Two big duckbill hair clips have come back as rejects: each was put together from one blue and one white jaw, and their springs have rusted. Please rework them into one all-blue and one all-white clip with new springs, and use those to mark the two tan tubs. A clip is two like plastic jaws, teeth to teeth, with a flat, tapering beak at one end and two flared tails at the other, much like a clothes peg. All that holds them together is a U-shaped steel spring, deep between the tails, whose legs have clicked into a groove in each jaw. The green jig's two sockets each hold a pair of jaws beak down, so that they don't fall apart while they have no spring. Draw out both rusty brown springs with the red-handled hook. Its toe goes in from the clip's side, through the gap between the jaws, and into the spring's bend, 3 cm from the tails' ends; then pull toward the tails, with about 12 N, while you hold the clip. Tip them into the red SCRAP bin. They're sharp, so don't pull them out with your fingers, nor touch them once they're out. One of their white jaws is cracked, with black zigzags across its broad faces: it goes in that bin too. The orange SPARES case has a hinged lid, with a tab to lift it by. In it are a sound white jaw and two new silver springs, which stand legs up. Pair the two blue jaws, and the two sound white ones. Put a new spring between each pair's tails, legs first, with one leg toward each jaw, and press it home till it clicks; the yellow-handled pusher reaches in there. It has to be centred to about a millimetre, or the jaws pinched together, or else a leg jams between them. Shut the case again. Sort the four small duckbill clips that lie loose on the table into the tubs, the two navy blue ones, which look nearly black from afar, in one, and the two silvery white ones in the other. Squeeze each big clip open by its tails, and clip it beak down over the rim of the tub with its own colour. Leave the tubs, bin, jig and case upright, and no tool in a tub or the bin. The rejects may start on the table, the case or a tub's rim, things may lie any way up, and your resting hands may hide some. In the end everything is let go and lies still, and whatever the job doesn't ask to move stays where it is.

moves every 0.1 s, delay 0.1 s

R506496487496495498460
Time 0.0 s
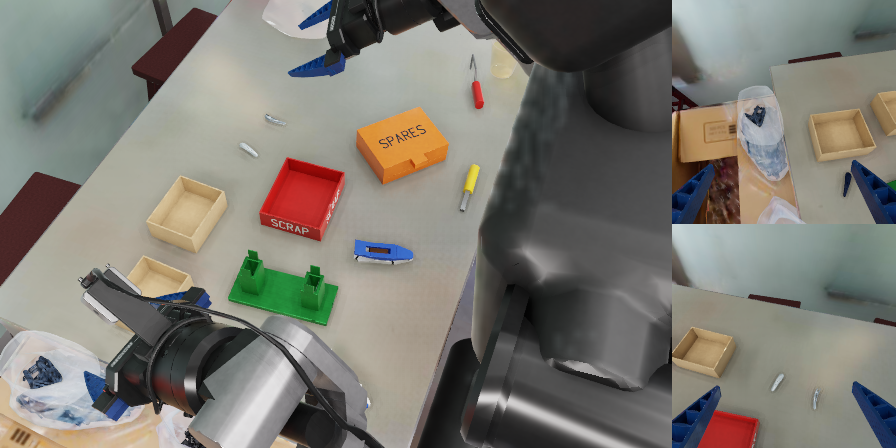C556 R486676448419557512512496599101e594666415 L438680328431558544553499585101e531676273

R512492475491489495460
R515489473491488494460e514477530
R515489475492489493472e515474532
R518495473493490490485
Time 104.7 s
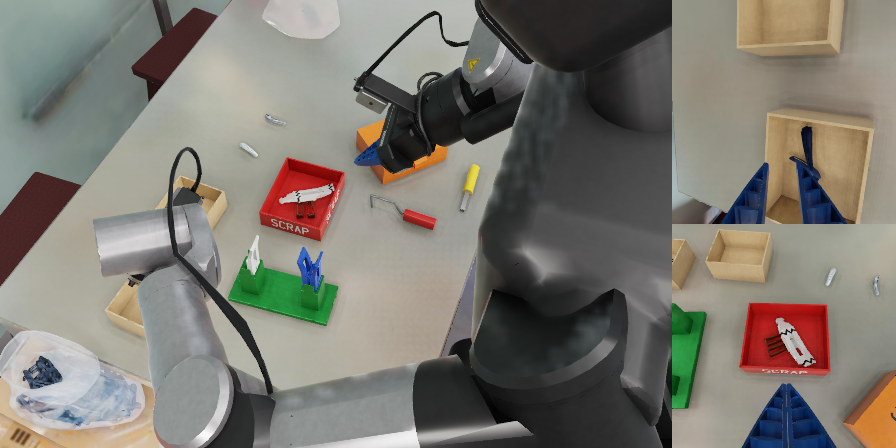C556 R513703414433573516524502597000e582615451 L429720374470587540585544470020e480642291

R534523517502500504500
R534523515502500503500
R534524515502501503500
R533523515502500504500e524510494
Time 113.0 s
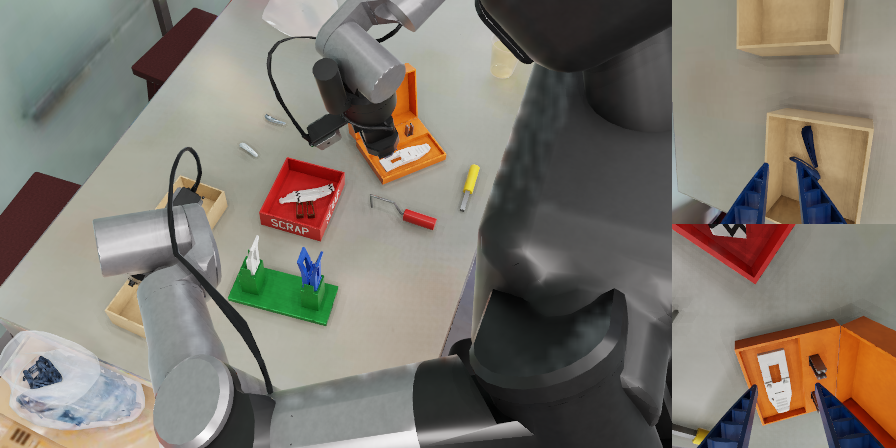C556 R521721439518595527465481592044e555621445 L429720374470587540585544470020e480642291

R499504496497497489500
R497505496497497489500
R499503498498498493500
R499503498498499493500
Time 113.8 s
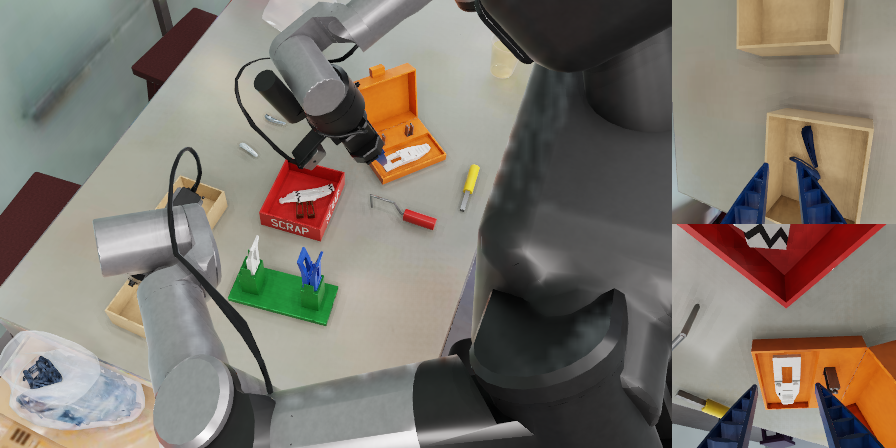C556 R520724436541589521455500589044e543628437 L429720374470587540585544470020e480642291

hold
hold
hold
R504508502
R507514503
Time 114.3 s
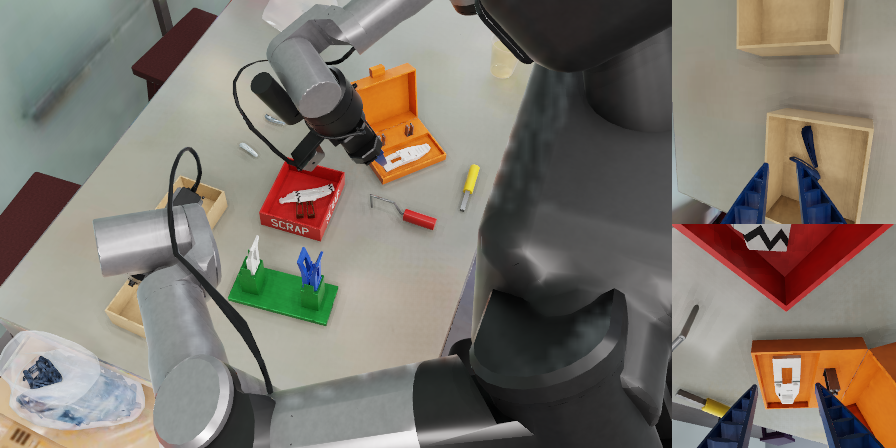C556 R521725436542588521455500589044e543628436 L429720374470587540585544470020e480642291

R509515504
R507513503
R506511503
R505509502
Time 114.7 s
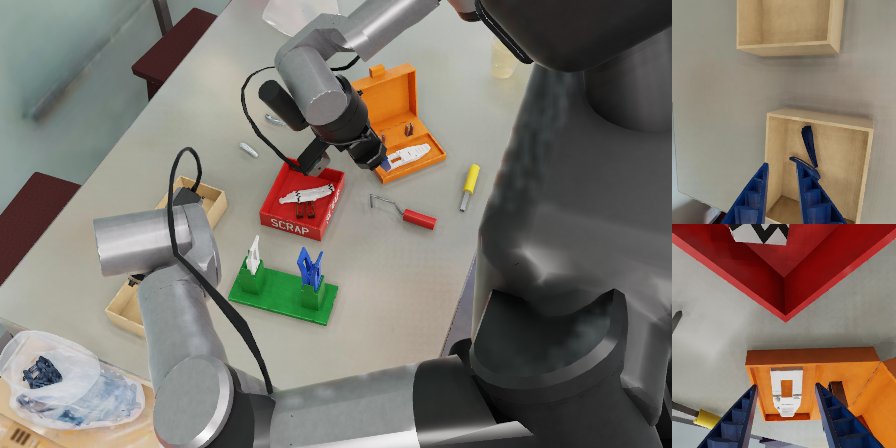C556 R523730438542588521455500589044e544631436 L429720374470587540585544470020e480642291

R504507502
R503506501
R503506502
R504506502
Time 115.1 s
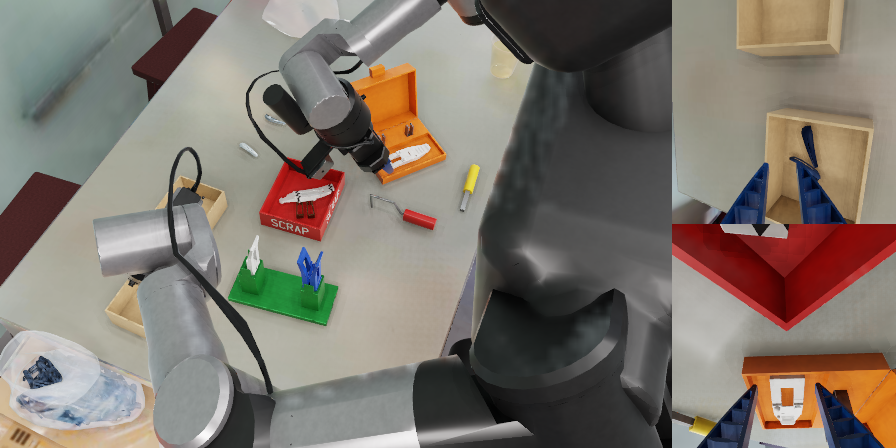C556 R524732438542588521455500589044e544632436 L429720374470587540585544470020e480642291

R504506502
R502504501500501500460
R501502500500501500460
R501501499500500500471
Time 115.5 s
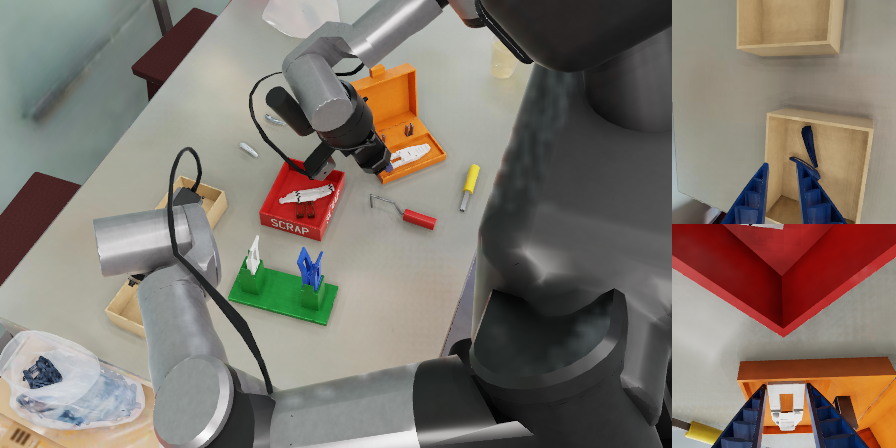C556 R525734439542588521455500589029e545633436 L429720374470587540585544470020e480642291

R501500499499500500474
R500500499499500500474
R500501500500500500474
hold
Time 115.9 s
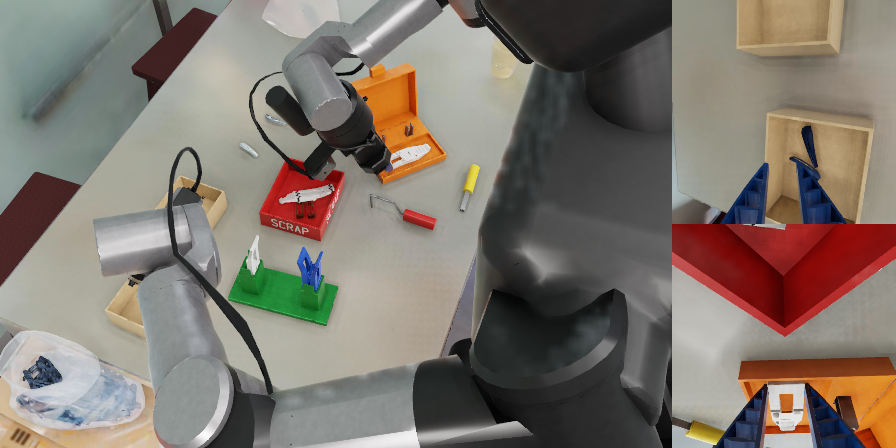C556 R525734439542588521455500589027e545633436 L429720374470587540585544470020e480642291

hold
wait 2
R501492500 L496491491504494498500
R501483500 L492483482507488496500
R496476498500500502490 L488480474508486496500
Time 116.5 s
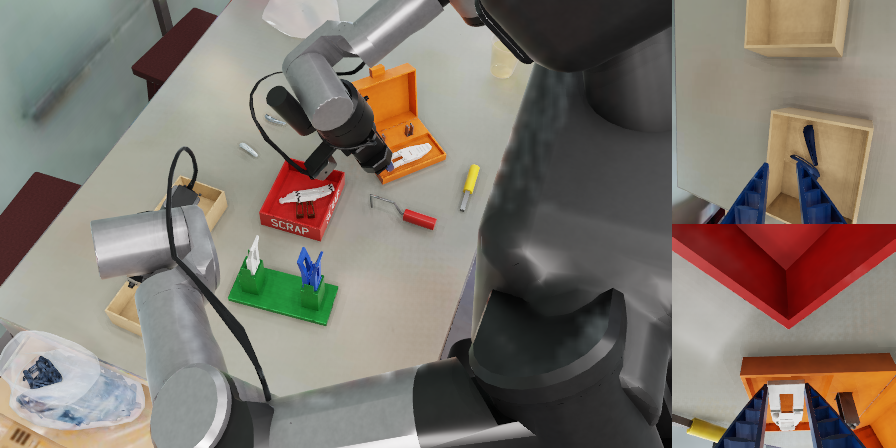C556 R526731439542588521455500589027e546631437 L427716371469585542588542480020e479642287

R493473496499500504490 L490480476508487496500
R486475489498501510490 L490480476508487495500
R480477484498501516490 L490479476508486495500
R477479482497500519490 L489479476508486496500
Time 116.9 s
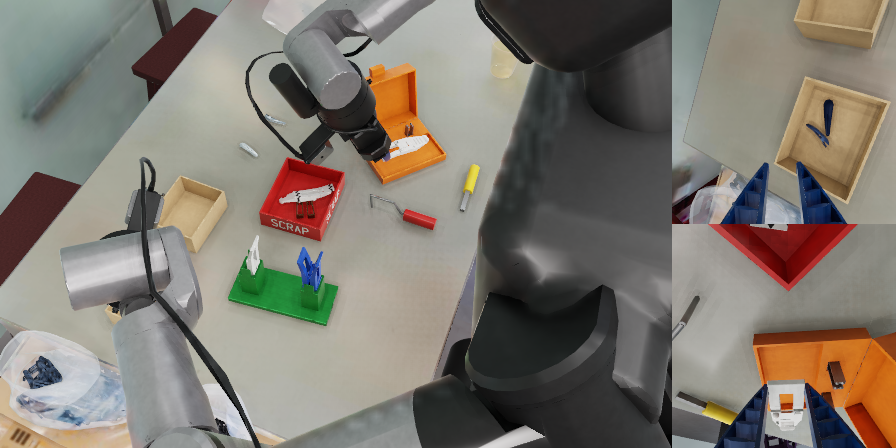C556 R522723436533592519457497590027e549625441 L424708363466583545592538500020e479641276

R477478482497501519490 L490480477508487496500
R478479482497501519490 L495489485505492497500
R479480481497500519490 L498497494501497499500
R481480482498500519490
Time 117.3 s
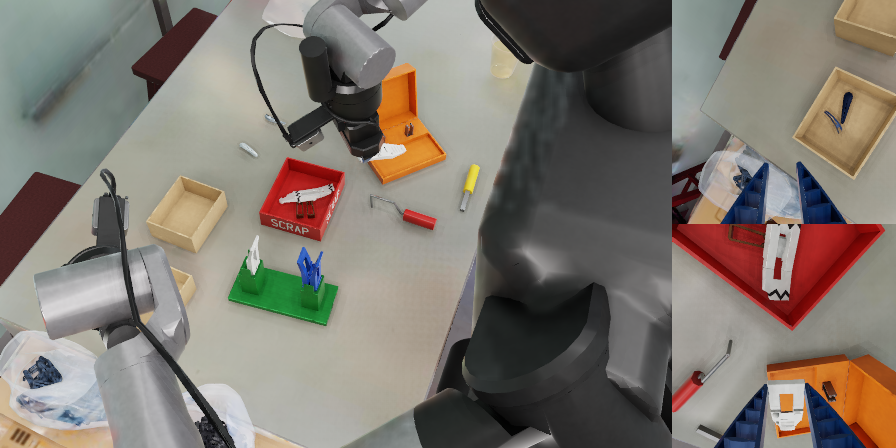C556 R512714428506599515461488591027e557619447 L421702356463580547593533516020e479639268

R481480482498501519490
R481480481497501519490
R481480482497500519490
R482481482497500518490
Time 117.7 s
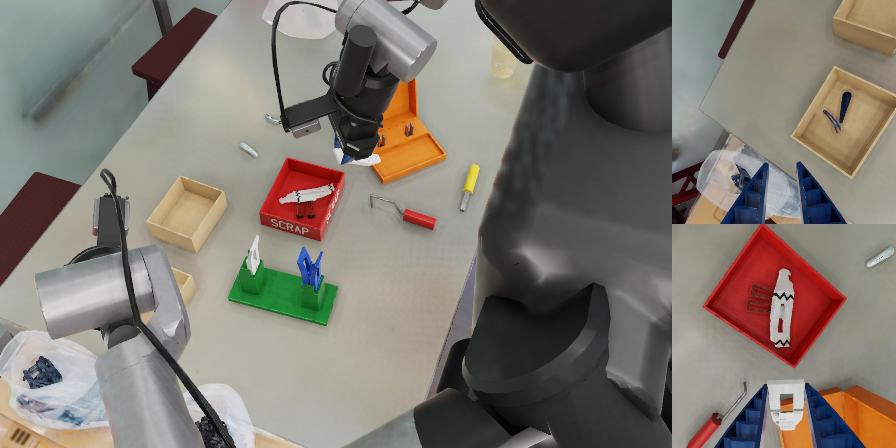C556 R503706420478597512467481592027e564615449 L421702356463580547593533516020e479639268

R483481482497501518490
R482481482497501519490
R483482482498501518490
R484482482498501518490
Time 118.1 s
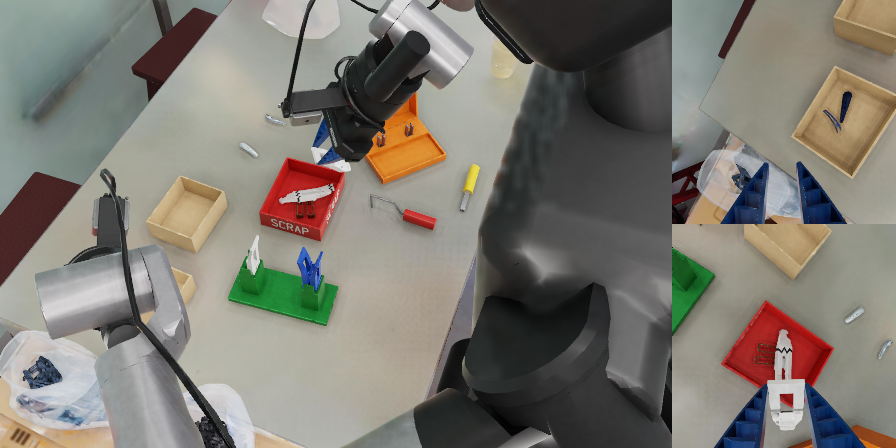C556 R494698413452587510475475594028e569615451 L421702356463580547593533517020e479639268

R483482480497500518490
R483483479497500518490
R482482480497501518490
R483482480497501518490
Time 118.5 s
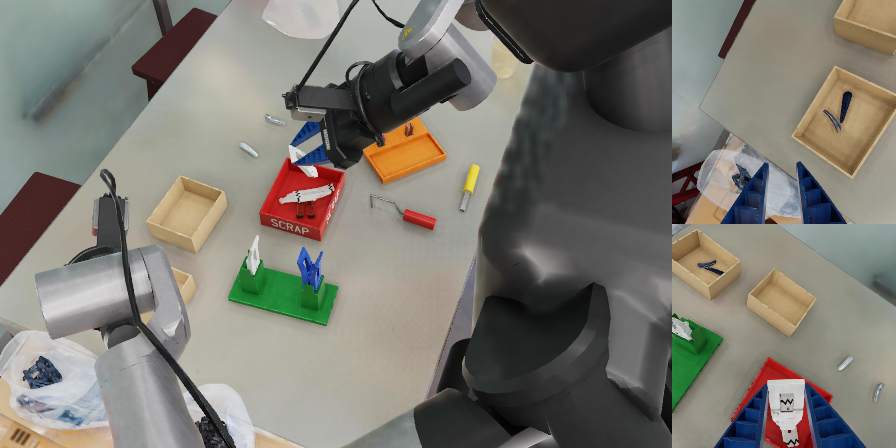C556 R485690406429570508484472595028e571621450 L421702356463580547593533517020e479639268

R482482480497501518490
R483484479496501517490
R482485479496502517490
R481489478495505514490
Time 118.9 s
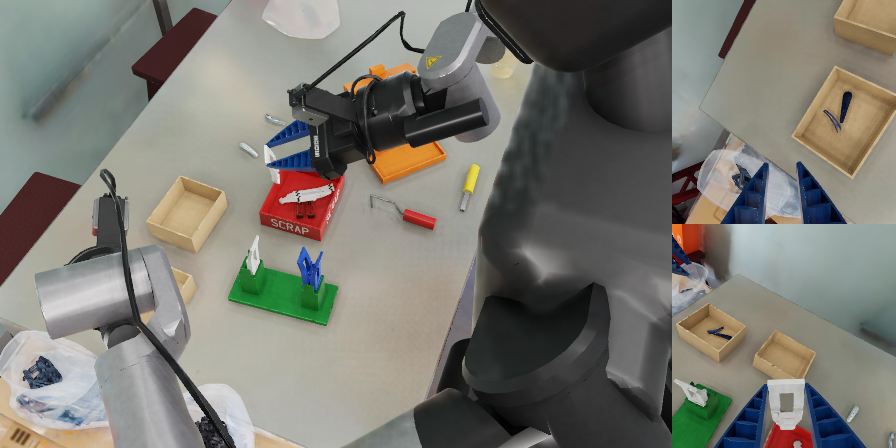C556 R476680397411545507494473596028e570634445 L421702356463580547593533517020e479639268

R480493475494506511490
R481500473492509506490
R483507474490511502490
R489504483493506501490
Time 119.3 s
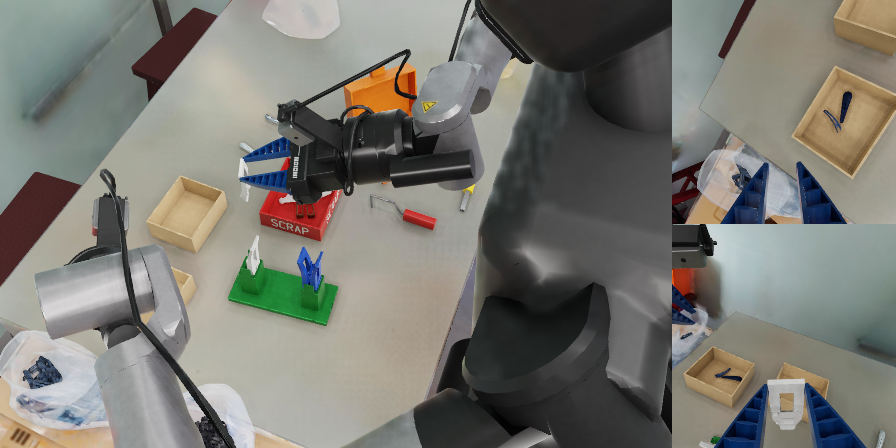C556 R468680387408537515509484598028e563648435 L421702356463580547593533517020e479639268

R493508488494506497490
R494512490493508494490
R493510486492507495490
R495504493496505498490
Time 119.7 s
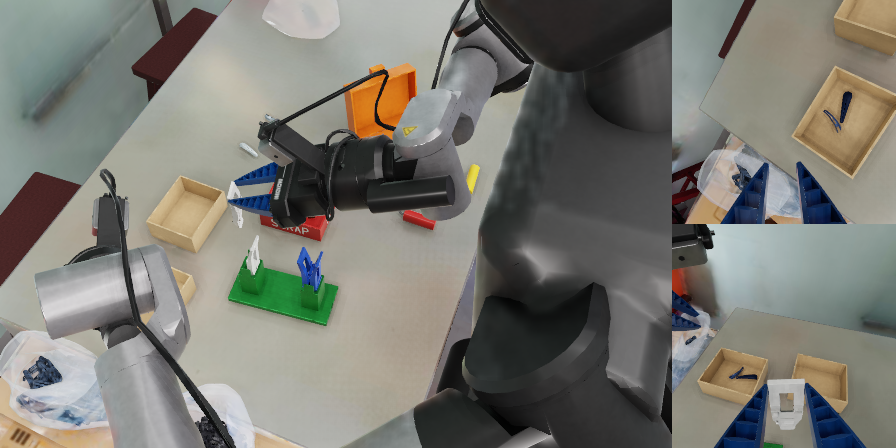C556 R466684382412544519518493598028e557655426 L421702356463580547593533517020e479639268

R496504495497504498490
R496506495496504497490
R497505494496504498490
R497503496497503498490
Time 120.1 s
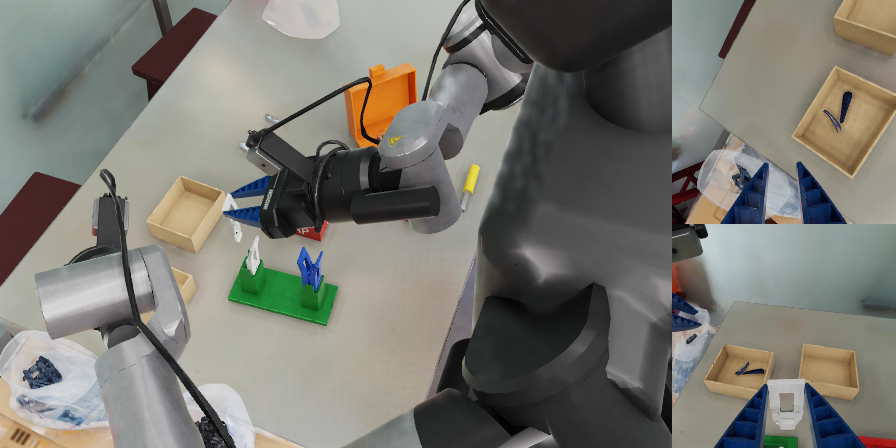C556 R465687380415548521523497597028e554657421 L421702356463580547593533517020e479639268

R497503497498503498490
R497503497498503498490
R498504496498503498490
R498503497498503499490
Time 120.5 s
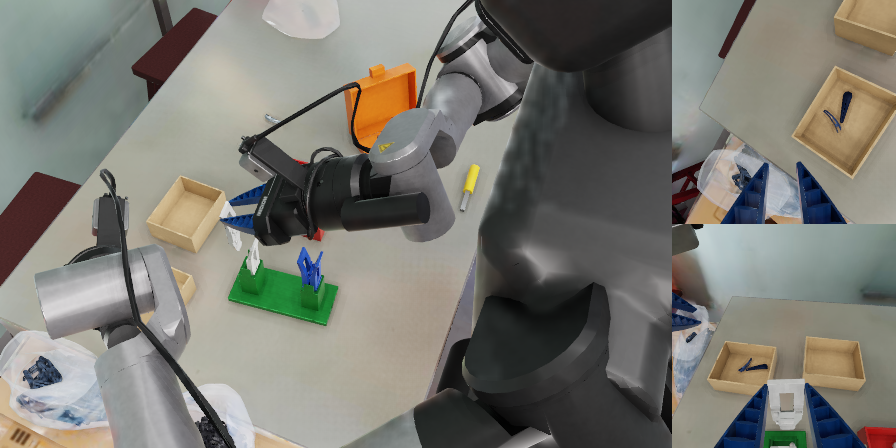C556 R464688378417551523526499597028e552659418 L421702356463580547593533517020e479639268

R498502498
hold
hold
hold
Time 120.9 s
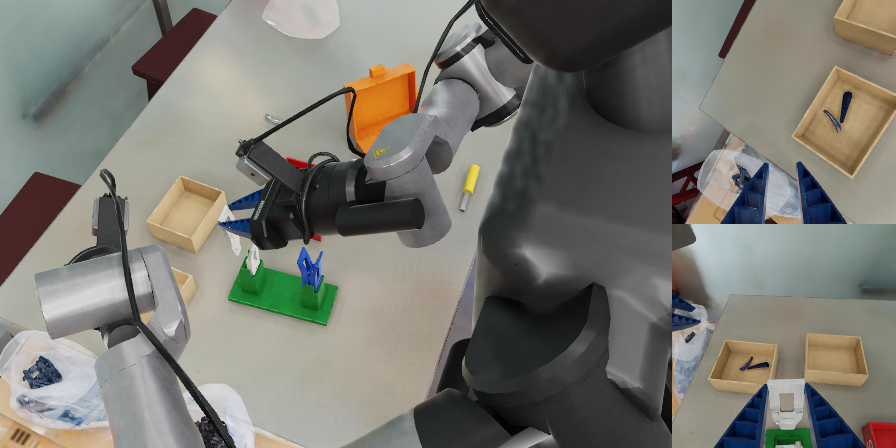C556 R463689377418552524528500596028e551659416 L421702356463580547593533517020e479639268

hold
R500501500499500499490
R501504500
R501505500
R502507501
R502507501500500499490
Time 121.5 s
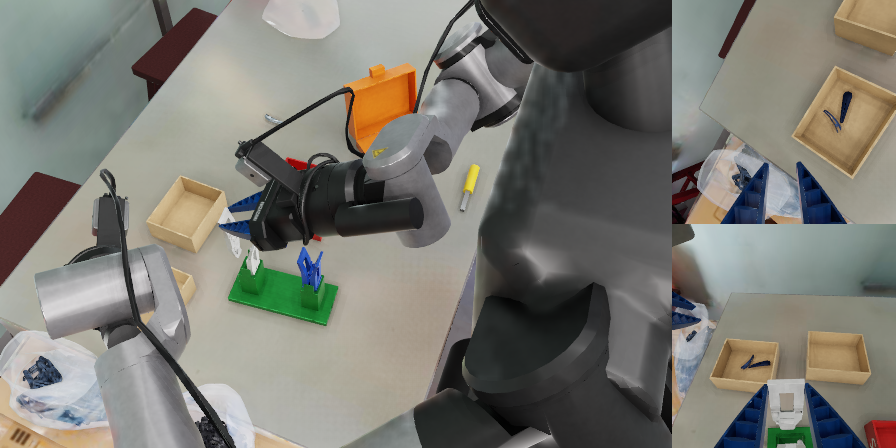C556 R464691377418553523528501596028e552659416 L421702356463580547593533517020e479639268

R502507501
R502508500500501498490
R503508500
R502506499
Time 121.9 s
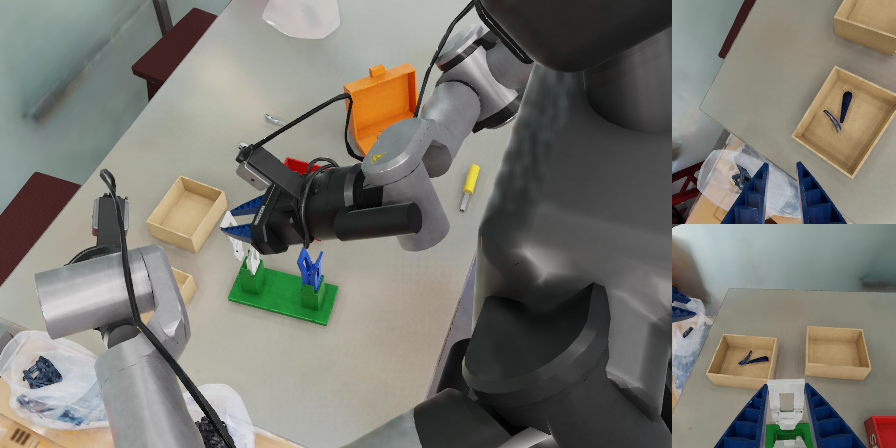C556 R464693377419554524529501596028e552660416 L421702356463580547593533517020e479639268

R502506500
R502506500e507505498
R503507500e508506497
R503507500
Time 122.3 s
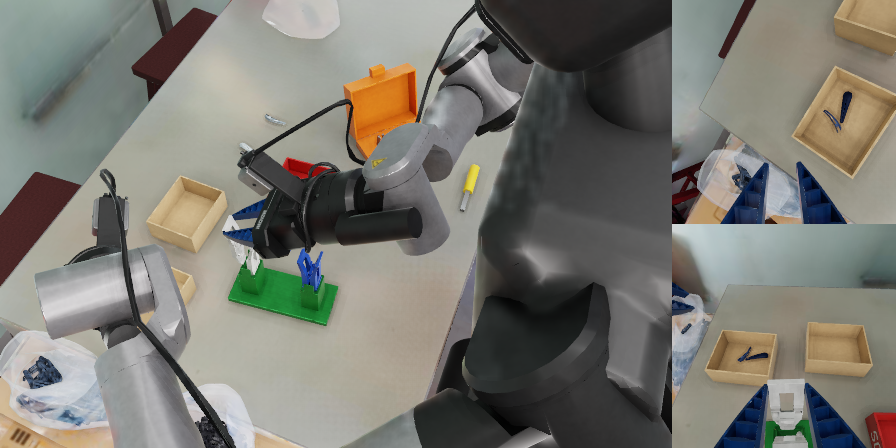C556 R465695377419554524529501596028e554661415 L421702356463580547593533517020e479639268

R502506500
R502507499
R502507499501500501490
R502507499
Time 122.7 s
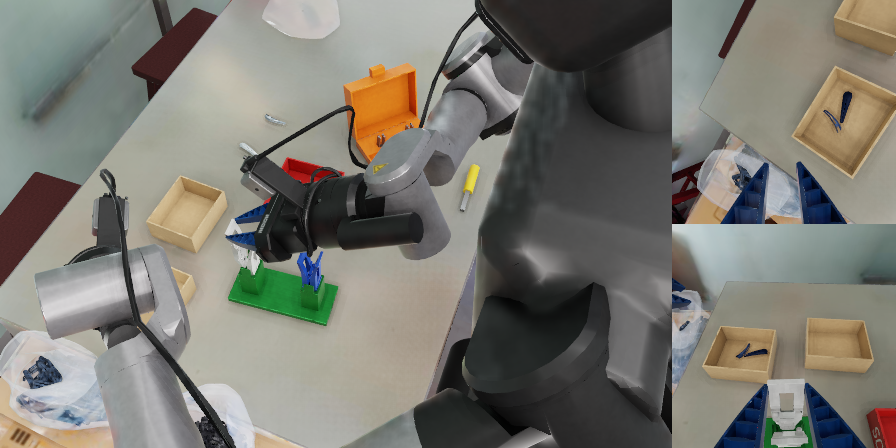C556 R465697377419553524529500596028e555662415 L421702356463580547593533517020e479639268

R502506499
R502505500
R502506500
R502508500
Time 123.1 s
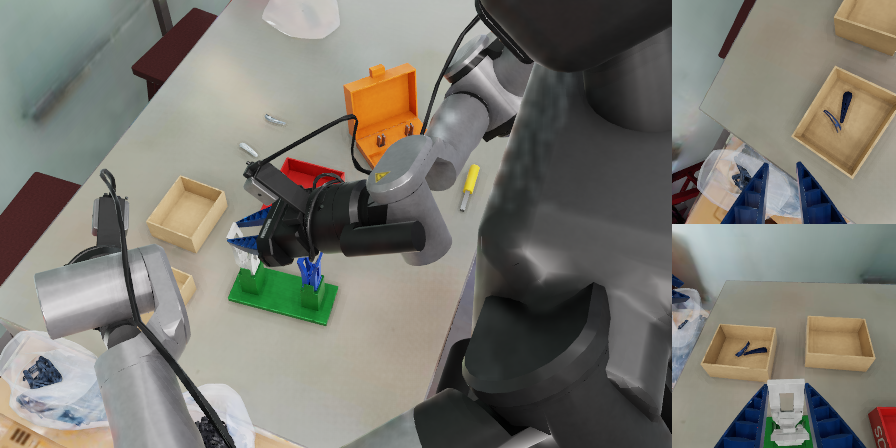C556 R465699377419553524529500596028e556663414 L421702356463580547593533517020e479639268

R502508500
R502507500
R502507499
R502507499
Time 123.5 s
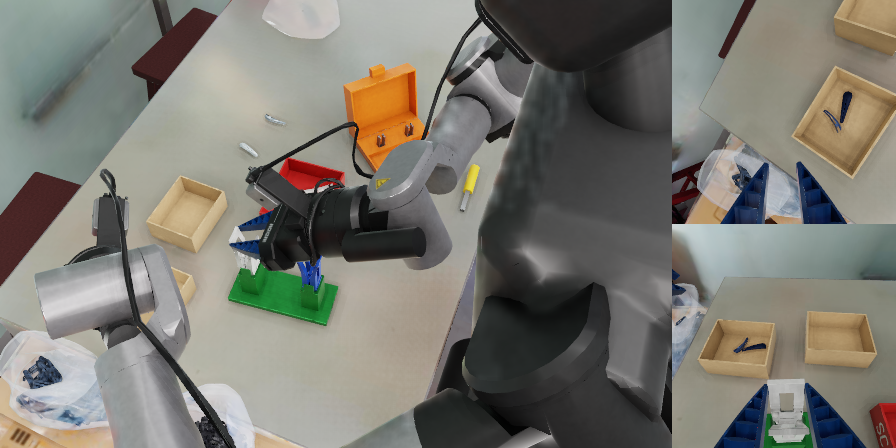C556 R466702377419553524529500596028e557663414 L421702356463580547593533517020e479639268

R502507499
R501505499
R501502500
hold
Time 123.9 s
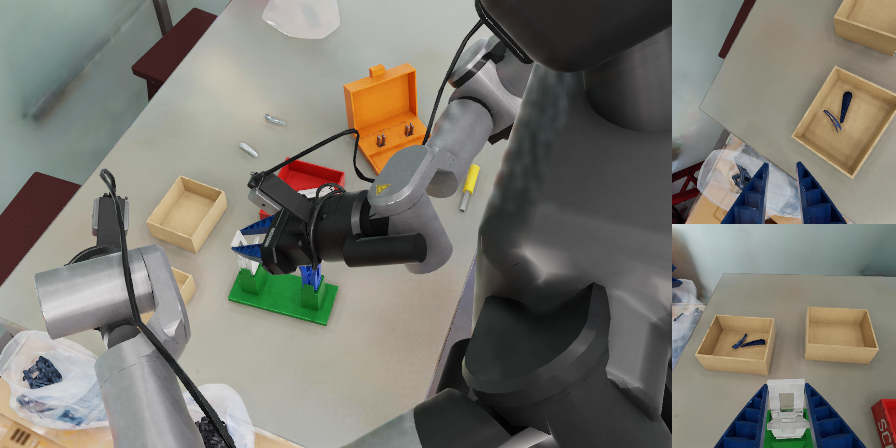C556 R466704377419553524529500596028e557664414 L421702356463580547593533517020e479639268

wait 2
R500500500500499501515
R500500500500500501515
R501501500500500500512
hold
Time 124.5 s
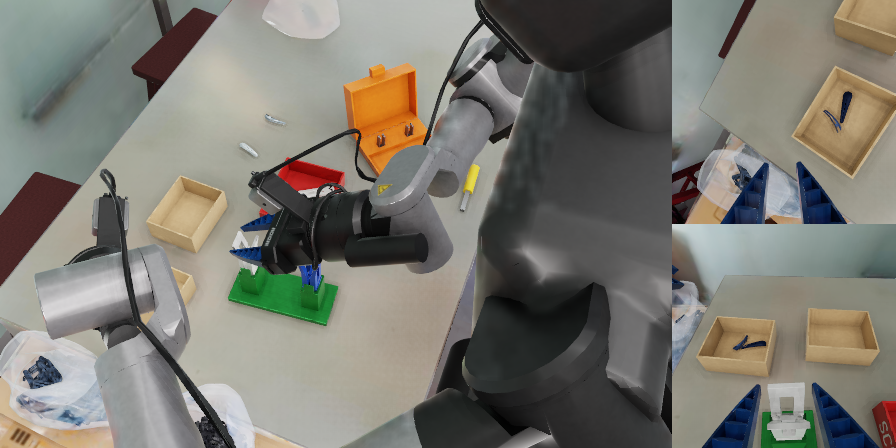C556 R466703377418552524529500596041e558664414 L421702356463580547593533517020e479639268

hold
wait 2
R510492497
R520484495
R520487500499501499500
